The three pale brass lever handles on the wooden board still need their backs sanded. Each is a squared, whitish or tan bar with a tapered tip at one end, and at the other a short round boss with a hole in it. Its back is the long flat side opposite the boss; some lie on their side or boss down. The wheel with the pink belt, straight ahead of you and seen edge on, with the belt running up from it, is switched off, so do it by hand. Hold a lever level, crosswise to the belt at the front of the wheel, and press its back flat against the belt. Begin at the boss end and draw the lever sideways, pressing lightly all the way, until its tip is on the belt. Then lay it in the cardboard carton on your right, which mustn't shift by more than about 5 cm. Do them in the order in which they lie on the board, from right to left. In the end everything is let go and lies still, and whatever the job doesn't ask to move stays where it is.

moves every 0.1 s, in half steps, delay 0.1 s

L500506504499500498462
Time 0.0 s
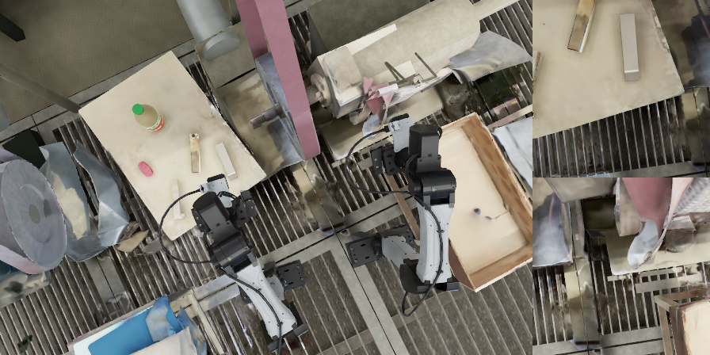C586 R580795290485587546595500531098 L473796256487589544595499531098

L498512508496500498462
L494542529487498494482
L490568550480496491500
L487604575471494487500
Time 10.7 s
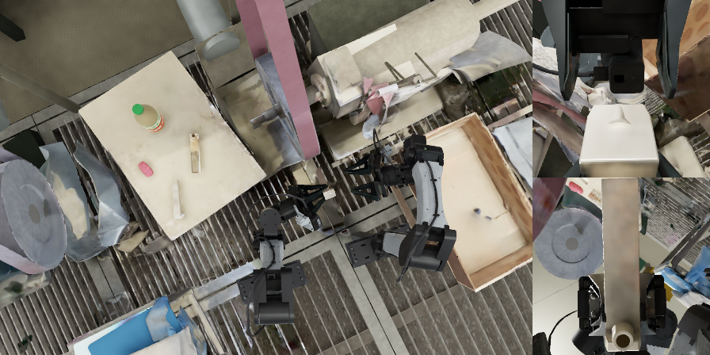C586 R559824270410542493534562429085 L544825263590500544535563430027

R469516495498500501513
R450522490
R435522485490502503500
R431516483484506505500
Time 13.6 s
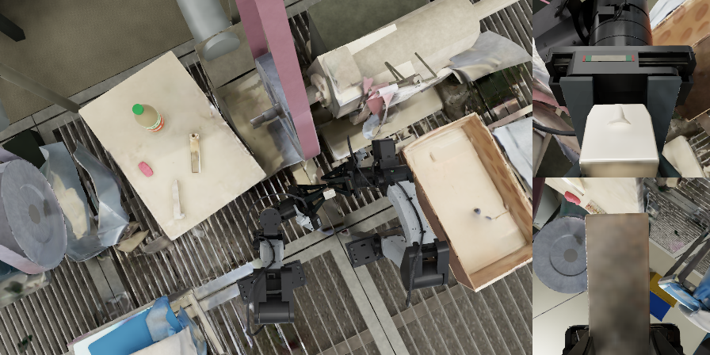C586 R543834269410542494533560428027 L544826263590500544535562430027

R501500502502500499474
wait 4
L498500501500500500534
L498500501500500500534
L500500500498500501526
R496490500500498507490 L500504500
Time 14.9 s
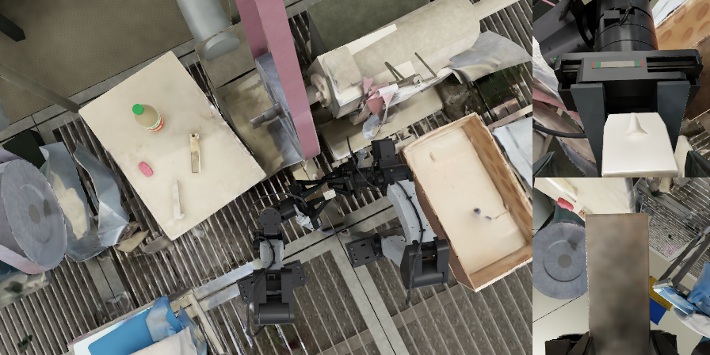C586 R543836268411544493535559427027 L544825263590500544535563430059

R519478505 L467502480
R530474512507500503490 L445506470
R527484514526492501490 L438512470493498497500
R517502509542484496490 L441522472486492497500
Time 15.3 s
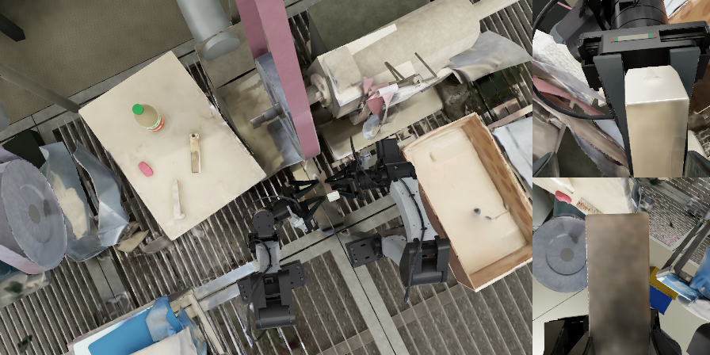C586 R547834267410543491535557425027 L536823263587498549537567436060

R505524497565468487490 L444542492465478488500
R500542488579460481490 L441550514458460483500
R496556481593450477490 L419554532452442482500
R493564469596444473490 L395560546447426481500
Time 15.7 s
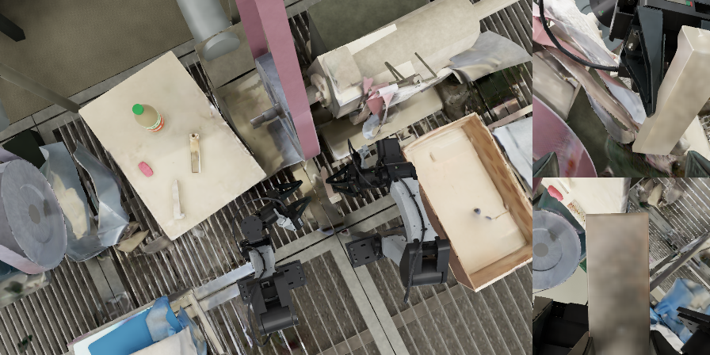C586 R547837267413549493546574452027 L528828264580503559549554431060

R494564474599444471490 L371558549449420484500
R496562481601444470490 L359560545448420487500
R497554490601444470490 L345552541452424489500
R495550499601444470490 L337536539458430492500
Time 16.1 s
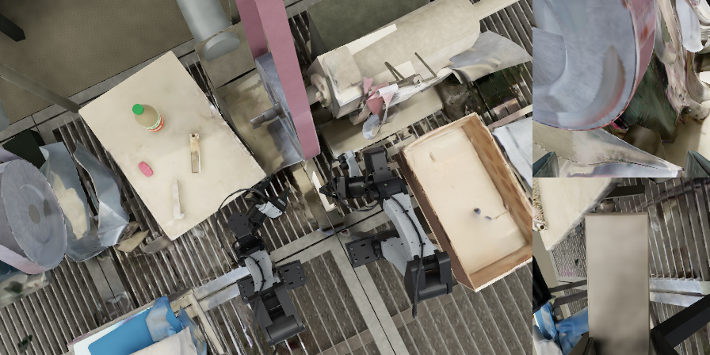C586 R543845263421561497561579510027 L508839271552521583579526444060

R492542507604446471490 L331532533460436496500
R493536511606448471490 L330538524459440494500
R491528517608450470490 L328542516459446494500
R489520521608452470490 L328542512460450496500
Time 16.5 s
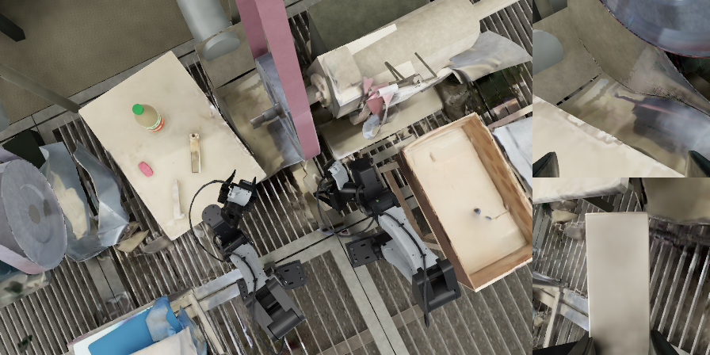C586 R539850262426566508554552566027 L482845276523542588595509471060

R488510526611456471490 L335538508463456496500
R486500532614460472490 L343536503464462498500
R484488533615466471490 L371530498471470499500
R484478535618470471490 L396526497477476500500
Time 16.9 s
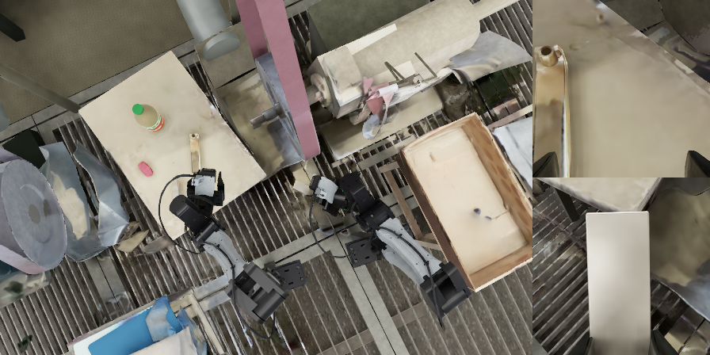C586 R533850262425562525529495596027 L453851278503562579600501496060

R487464536619476473490 L434520495486486499500
R488454538622482474490 L460518496492492498500
R491442536626488476490 L480514493496496498500
R495432535627494478490 L491514493
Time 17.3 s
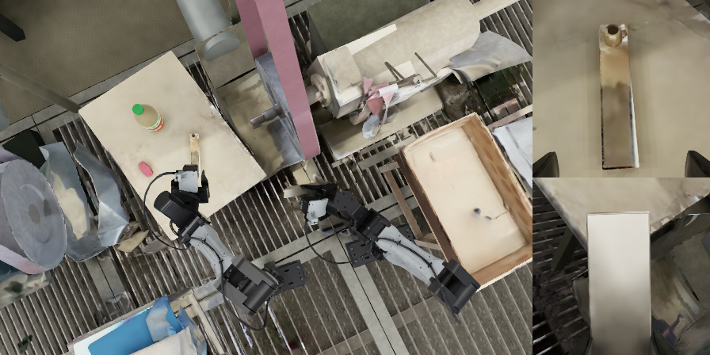C586 R527845263421548539509447584027 L445852278498566575600502501060

R507424531625506479490 L494512494
R514418527623512480490 L494512494
R521422532607522485490 L494512494
R527430537592528487490 L498510497
